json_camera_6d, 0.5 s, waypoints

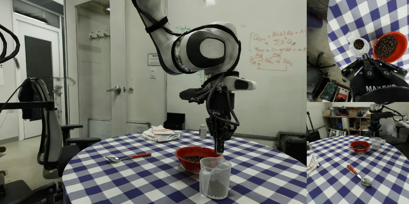R 188 136 528, 0 100 8, -18 -7 98, 4. Camera 294, 0 -100 -8
{"arm": {"position": [0.188, 0.136, 0.528], "rotation": [-0.983, 0.017, -0.183, -0.184, -0.074, 0.980], "gripper": 0.004}}

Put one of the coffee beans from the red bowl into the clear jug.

{"arm": {"position": [0.173, 0.186, 0.506], "rotation": [-0.993, 0.013, -0.116, -0.116, -0.081, 0.990], "gripper": 0.000}}
